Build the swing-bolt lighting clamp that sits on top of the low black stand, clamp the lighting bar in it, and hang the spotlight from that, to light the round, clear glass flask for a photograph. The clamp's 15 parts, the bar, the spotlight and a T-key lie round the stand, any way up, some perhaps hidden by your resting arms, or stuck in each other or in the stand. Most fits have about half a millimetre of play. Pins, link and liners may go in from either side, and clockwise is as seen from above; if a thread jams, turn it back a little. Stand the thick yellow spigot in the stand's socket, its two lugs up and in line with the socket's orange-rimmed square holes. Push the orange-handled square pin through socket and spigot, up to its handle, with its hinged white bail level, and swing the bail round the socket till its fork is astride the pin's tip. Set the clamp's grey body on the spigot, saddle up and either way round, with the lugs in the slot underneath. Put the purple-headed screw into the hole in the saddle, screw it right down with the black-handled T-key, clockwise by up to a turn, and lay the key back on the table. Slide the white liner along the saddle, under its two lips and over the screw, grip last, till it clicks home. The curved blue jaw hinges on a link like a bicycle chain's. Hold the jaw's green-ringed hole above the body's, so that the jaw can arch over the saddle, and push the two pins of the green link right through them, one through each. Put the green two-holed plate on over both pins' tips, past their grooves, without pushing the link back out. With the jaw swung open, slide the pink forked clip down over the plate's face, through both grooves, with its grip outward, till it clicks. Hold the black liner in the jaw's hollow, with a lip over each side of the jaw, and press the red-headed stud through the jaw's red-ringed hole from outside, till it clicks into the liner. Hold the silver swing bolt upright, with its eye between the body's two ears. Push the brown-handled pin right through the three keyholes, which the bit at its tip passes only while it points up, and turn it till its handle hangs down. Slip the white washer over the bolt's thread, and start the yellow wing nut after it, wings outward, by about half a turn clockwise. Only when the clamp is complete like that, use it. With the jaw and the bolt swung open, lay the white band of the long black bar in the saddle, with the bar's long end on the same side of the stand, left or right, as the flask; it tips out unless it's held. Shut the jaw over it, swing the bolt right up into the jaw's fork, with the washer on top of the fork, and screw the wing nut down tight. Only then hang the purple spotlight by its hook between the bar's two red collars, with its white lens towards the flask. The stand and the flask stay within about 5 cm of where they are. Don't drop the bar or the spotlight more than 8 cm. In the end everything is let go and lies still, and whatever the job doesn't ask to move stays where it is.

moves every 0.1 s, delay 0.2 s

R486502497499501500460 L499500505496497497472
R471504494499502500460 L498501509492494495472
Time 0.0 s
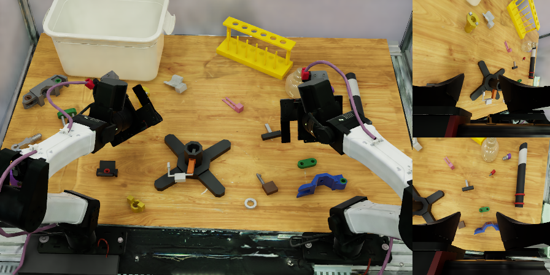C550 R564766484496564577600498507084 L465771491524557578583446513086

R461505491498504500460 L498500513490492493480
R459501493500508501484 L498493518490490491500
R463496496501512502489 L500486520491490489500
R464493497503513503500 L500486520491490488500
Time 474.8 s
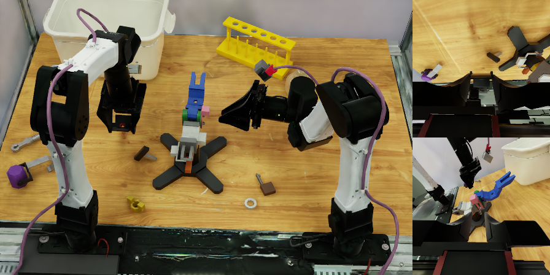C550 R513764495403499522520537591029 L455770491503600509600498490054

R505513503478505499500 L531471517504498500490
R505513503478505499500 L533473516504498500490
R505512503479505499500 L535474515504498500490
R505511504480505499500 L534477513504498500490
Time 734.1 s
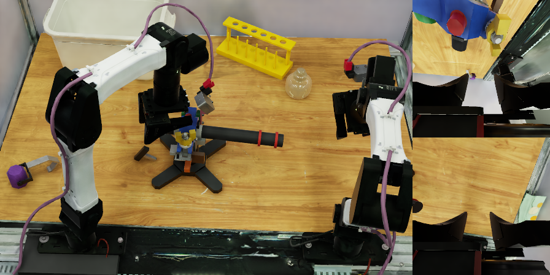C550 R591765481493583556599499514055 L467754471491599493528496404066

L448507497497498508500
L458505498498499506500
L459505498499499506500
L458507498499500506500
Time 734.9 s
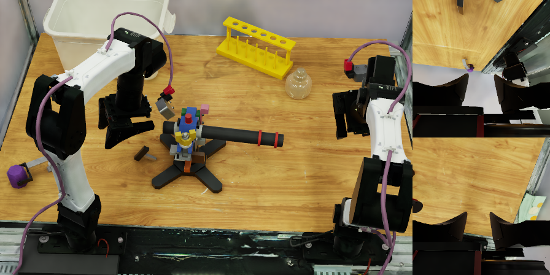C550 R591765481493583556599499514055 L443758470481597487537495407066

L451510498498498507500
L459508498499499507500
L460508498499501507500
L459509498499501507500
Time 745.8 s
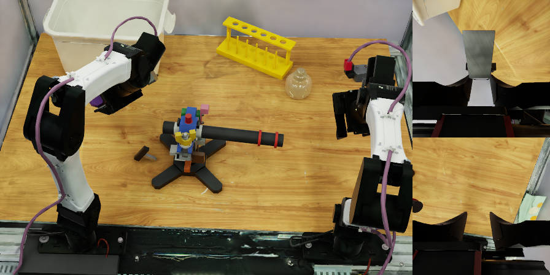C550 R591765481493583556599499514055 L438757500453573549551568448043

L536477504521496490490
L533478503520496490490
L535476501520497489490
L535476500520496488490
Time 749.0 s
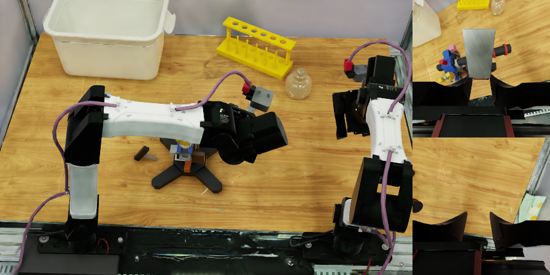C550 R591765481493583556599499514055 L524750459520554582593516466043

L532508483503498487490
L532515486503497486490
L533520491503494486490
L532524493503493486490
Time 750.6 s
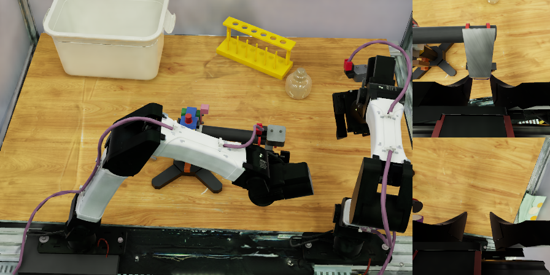C550 R591765481493583556599499514055 L540775454516551584599496484043

L497518516506497501490
L497519515506497502490
L496520516506497503490
L496519515506497503490
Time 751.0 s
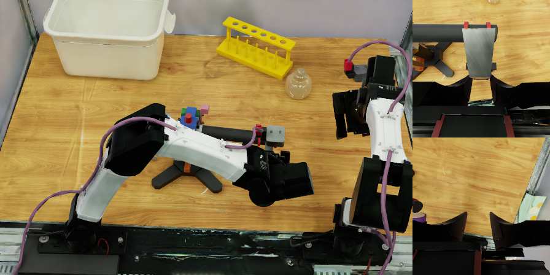C550 R591765481493583556599499514055 L541777455516551585599493485043

L494517514506498504490
L494514513506498504490
L493512512506498504490
L494511512506498504490
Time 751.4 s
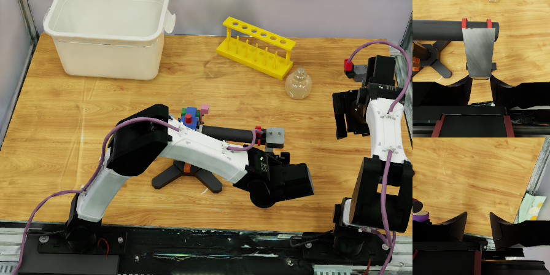C550 R591765481493583556599499514055 L541779456516551585599493485043

L493511512506498504490
L493511512506498505490
L493510511505498504490
L496506508504499503490
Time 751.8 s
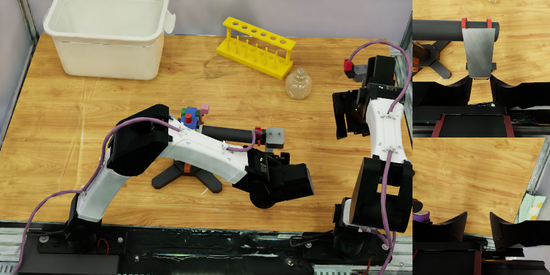C550 R591765481493583556599499514055 L541780457515549586599494486043

L498501504
L501497501
L501497499
hold
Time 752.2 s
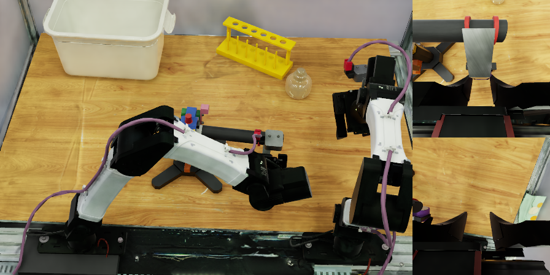C550 R591765481493583556599499514055 L539782460513546588599497487043

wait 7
L501500504
L502501510500499500490
L503501517
L504501524
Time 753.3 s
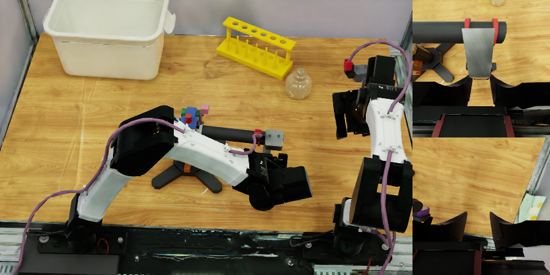C550 R591765481493583556599499514055 L539782460513546588599498487043

L506502527
L507504527
L508508522
L508513519
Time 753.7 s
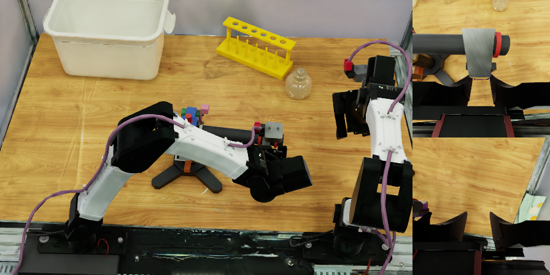C550 R591765481493583556599499514055 L539781467511545589599498489043

L508519513498502500490
L507522509498502500490
L506522506498502500490
L505520502497502500490
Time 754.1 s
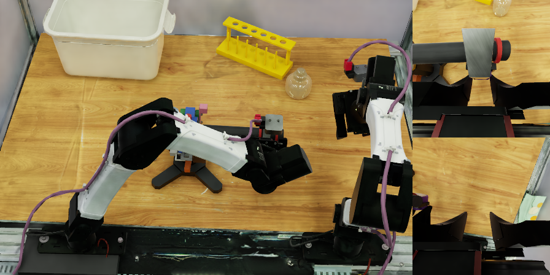C550 R591765481493583556599499514055 L540782472511544589599497490043

L506518501497502499490
L506518500497502499490
L505517500497502499490
L504518500497502500490
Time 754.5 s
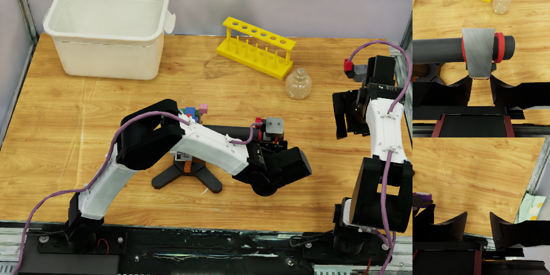C550 R591765481493583556599499514055 L541785472511544589599497489043

L503519499497502500490
L502519499497502501490
L502518499497502501490
L501517499496502502490
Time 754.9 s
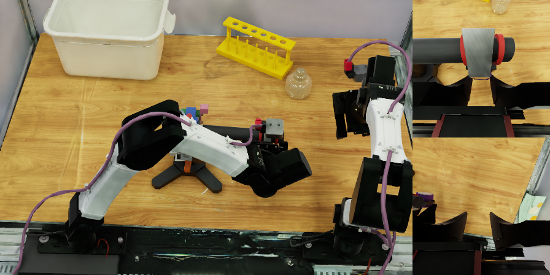C550 R591765481493583556599499514055 L542786473512543589599495489043

L500517499496502502490
L500517499496502503490
L500517499496502503490
L500516499496502503490
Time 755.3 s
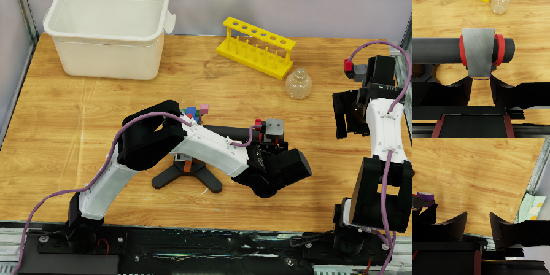C550 R591765481493583556599499514055 L542786473512543589599495489043

L499514498496502503490
L499510497497502502490
L500500498
L500499498
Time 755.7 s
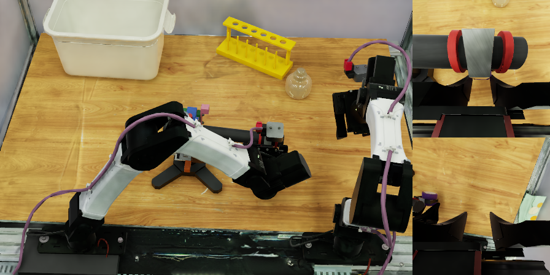C550 R591765481493583556599499514055 L542790473512545588599497488043

L500499498
L500499498
L500498498
L500498499
L500498499
L500498499
L500498499
L500498499
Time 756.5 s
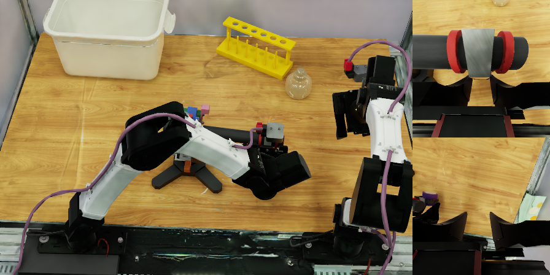C550 R591765481493583556599499514055 L542791473513546588599497487043

L500498499
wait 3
L500499500500499500526
L501499500500499499526
L501499500500499499525
L502496502
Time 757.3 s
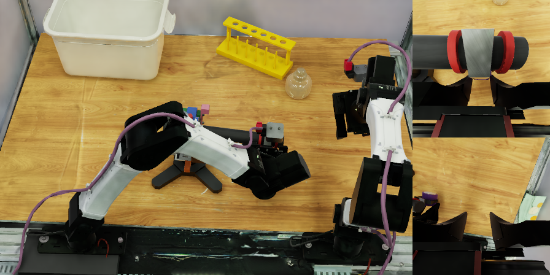C550 R591765481493583556599499514055 L541791472513548587599498486065

L503495503503499498500
L503494503503499498500
L503494503503499498500
L503495504503499498500
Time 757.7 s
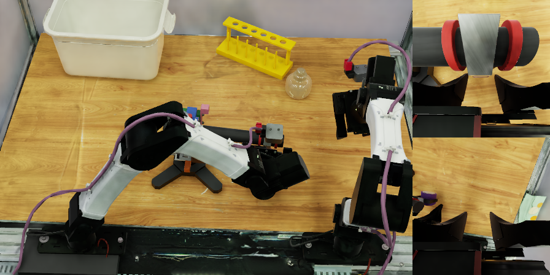C550 R591765481493583556599499514055 L541792472513549586599498486068

L502495504503499498500
L502495503503499499500
L501497502
L500498501
hold
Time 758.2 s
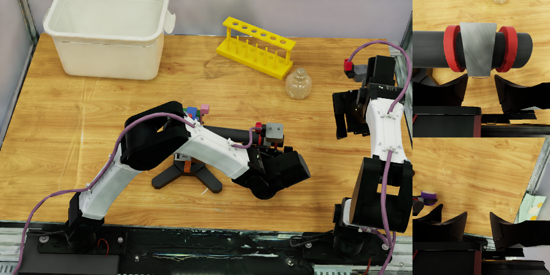C550 R591765481493583556599499514055 L542791472513547588599497487068

hold
L499496492
L498491483
L496483473
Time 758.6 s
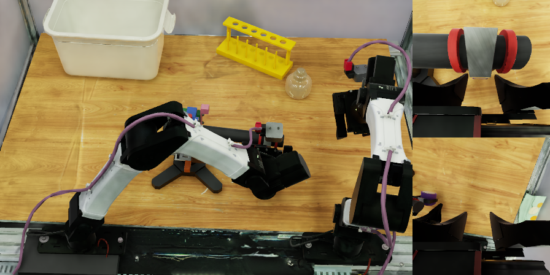C550 R591765481493583556599499514055 L541790473512546588599497488068

L495475464
L494463462
L492455464499498497500
L491463478499497497500
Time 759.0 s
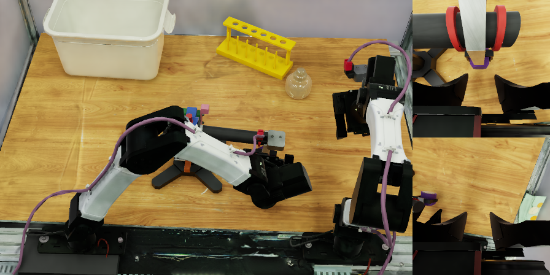C550 R591765481493583556599499514055 L541787462514546588599499485068

L491475490499496499500
L490488499499497500500
L492494502500497501500
L494495502
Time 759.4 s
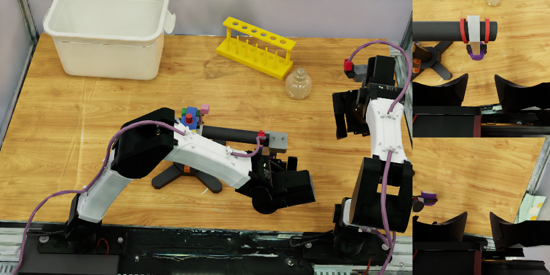C550 R591765481493583556599499514055 L541780457514546588599497486068

L495494502
L497494502
L499494502
L500494501
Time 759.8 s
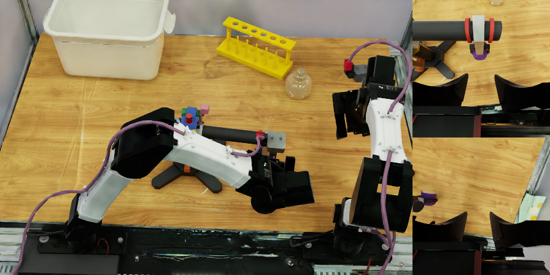C550 R591765481493583556599499514055 L539780457512546588599499487068

L501495501
L501496501
L501497501
hold
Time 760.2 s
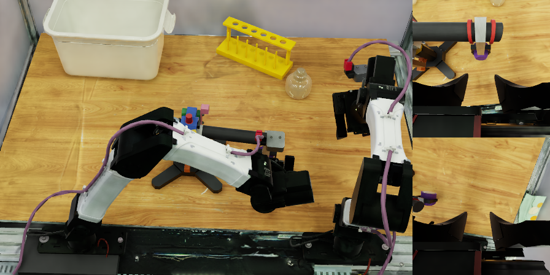C550 R591765481493583556599499514055 L539779457512546588599498487068

hold
hold
hold
hold
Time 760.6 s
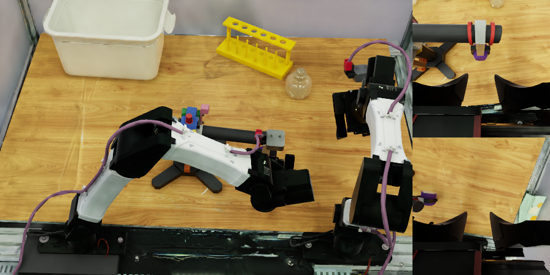C550 R591765481493583556599499514055 L539779457512546588599497487068

hold
hold
hold
hold
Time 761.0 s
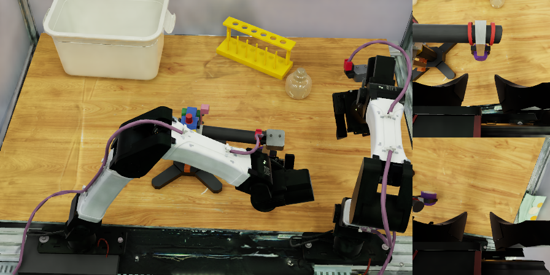C550 R591765481493583556599499514055 L539779457512546588599497488068

hold
hold
hold
hold
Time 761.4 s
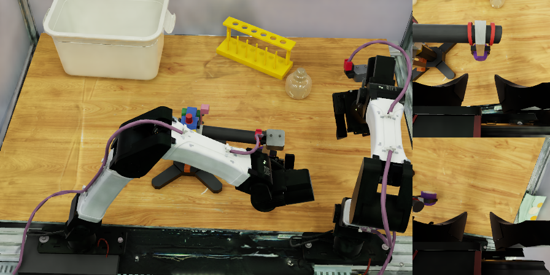C550 R591765481493583556599499514055 L540778457512546588599497488068

hold
hold
hold
hold
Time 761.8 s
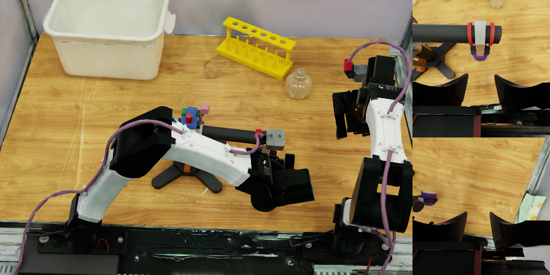C550 R591765481493583556599499514055 L540778457512546588599497488068

done
